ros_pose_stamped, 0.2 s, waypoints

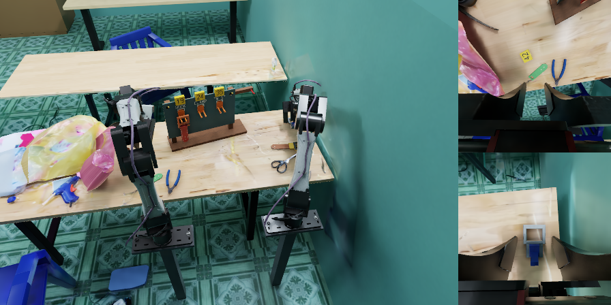R 550 -399 19, 72 -5 -70, -7 -100 0, 81. L 320 284 159, 34 -6 -94, -22 -97 -1, 42. Camera -539 74 974, 69 -10 -72, -14 -99 0
right_pose: {position: {x: 0.5495, y: -0.3994, z: 0.0188}, orientation: {x: 0.921, y: -0.032, z: 0.389, w: 0.012}}
right_gripper: {position: 0.0805}
left_pose: {position: {x: 0.3198, y: 0.2843, z: 0.1588}, orientation: {x: 0.978, y: -0.111, z: 0.175, w: 0.012}}
left_gripper: {position: 0.0420}

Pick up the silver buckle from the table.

right_pose: {position: {x: 0.5497, y: -0.3997, z: 0.0189}, orientation: {x: 0.921, y: -0.032, z: 0.389, w: 0.012}}
right_gripper: {position: 0.0409}
left_pose: {position: {x: 0.3198, y: 0.2842, z: 0.1589}, orientation: {x: 0.978, y: -0.110, z: 0.175, w: 0.012}}
left_gripper: {position: 0.0418}
